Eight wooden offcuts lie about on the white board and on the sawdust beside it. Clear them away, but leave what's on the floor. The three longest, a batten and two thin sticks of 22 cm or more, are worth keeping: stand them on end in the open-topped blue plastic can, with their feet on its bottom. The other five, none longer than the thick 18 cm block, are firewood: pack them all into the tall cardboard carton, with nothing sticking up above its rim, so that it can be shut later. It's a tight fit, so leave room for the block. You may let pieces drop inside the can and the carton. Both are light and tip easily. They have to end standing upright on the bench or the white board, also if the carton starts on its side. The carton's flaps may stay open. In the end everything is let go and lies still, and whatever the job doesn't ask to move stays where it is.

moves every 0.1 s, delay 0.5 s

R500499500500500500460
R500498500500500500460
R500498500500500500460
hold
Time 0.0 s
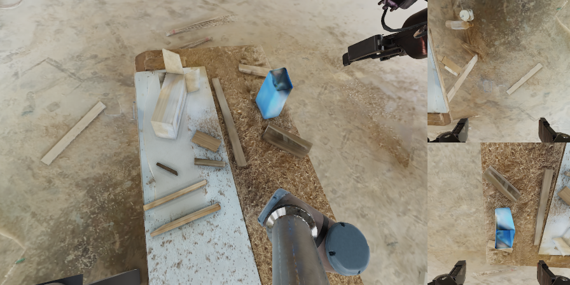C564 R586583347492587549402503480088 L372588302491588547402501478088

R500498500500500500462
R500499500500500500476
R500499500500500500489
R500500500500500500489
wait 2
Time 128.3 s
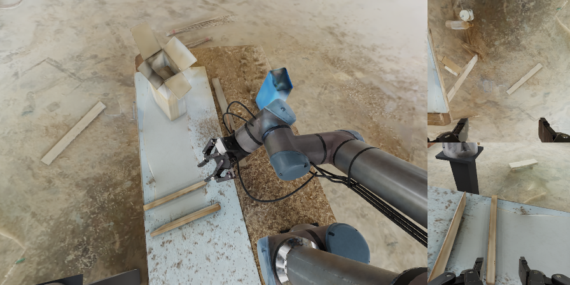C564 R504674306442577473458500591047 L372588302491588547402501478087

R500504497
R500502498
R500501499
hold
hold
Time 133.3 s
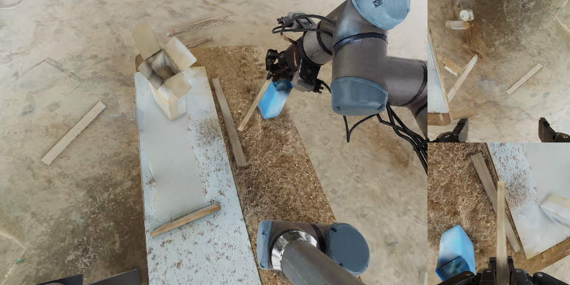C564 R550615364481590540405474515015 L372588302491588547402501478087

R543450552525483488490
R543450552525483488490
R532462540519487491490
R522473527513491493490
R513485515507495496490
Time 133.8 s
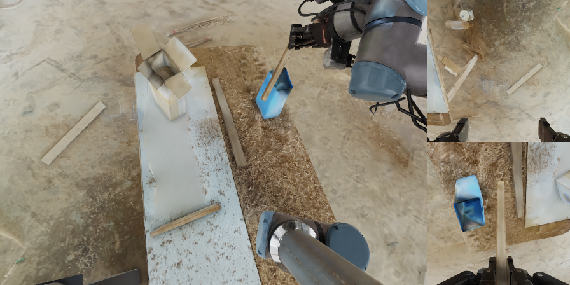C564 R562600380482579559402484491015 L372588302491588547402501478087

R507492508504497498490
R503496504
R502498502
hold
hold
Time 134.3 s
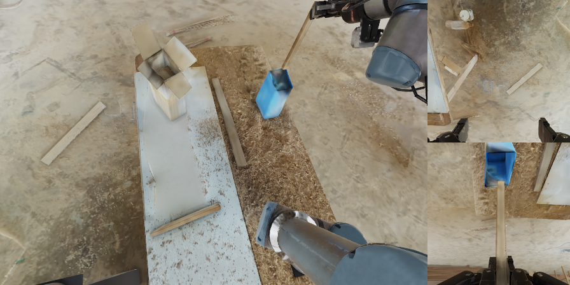C564 R573588394479566572404497474015 L372588302491588547402501478087

hold
hold
hold
R499508499
R498522498
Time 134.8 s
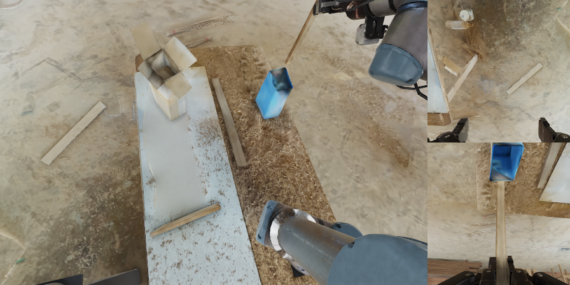C564 R574586395478565573404499472015 L372588302491588547402501478087

R498530498
R498527498
R498520499
R499512499
R499506499
R499504499
R499502500
hold
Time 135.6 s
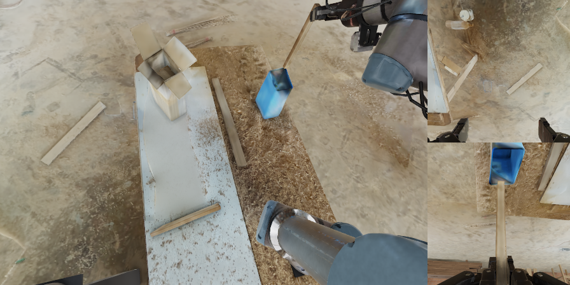C564 R574591395478564573404499472015 L372588302491588547402501478087

hold
hold
hold
R502511504
R505539512498500500490
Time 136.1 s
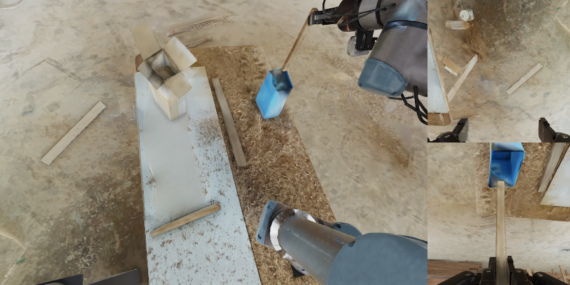C564 R574593395478565573404499472015 L372588302491588547402501478087

R509578520495500501490
R510615523493500501490
R508601518494500501490
R506614512493500501490
R503610504494501501490
R501596500494501501490
R500570498496500501490
R499544497
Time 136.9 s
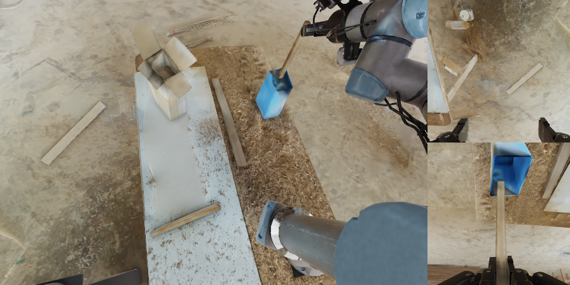C564 R575609399478567571404498472015 L372588302491588547402501478087

R499523498
R500511499
R500505499
R500502500
hold
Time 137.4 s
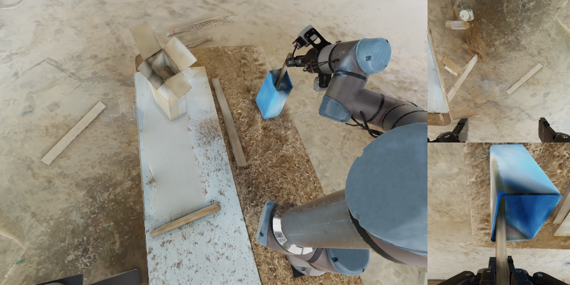C564 R576639401478571567404495473015 L372588302491588547402501478087

hold
hold
hold
R501499500500501500514
R500499500500501500514
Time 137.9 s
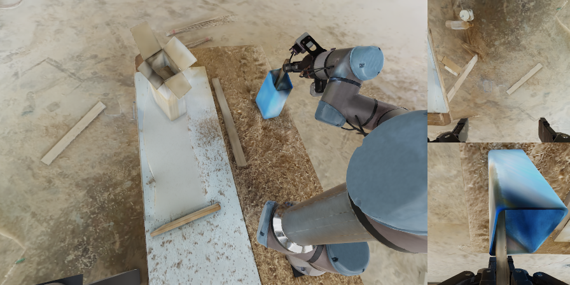C564 R576643400477571566404495472015 L372588302491588547402501478087

R500499500500501500514
R500499500500500500514
R500499500500500500508
hold
hold
hold
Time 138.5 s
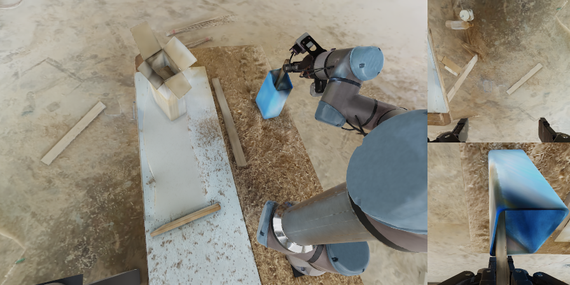C564 R576643400477571566404495473018 L372588302491588547402501478087

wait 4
R500490494
R500479489
R496463478497497499500
R493451469494494497500
R486444461490490496524
R480440455487487495524
R474441451485485494524
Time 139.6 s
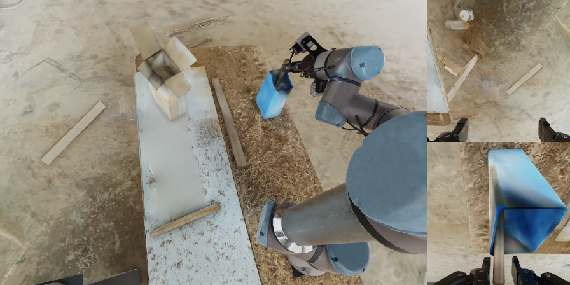C564 R576642400477571566404494473029 L372588302491588547402501478087

R469442448484484493523
R465444446484484493510
R463445445483483493500
R461447445483483493500
R459448444483483493500
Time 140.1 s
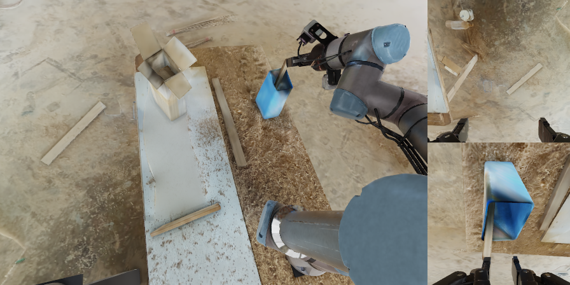C564 R574628391475577559406495466036 L372588302491588547402501478087

R468461457487487495500
R478473470491491496500
R488485482495495498500
R494493491497498499500
R498497496
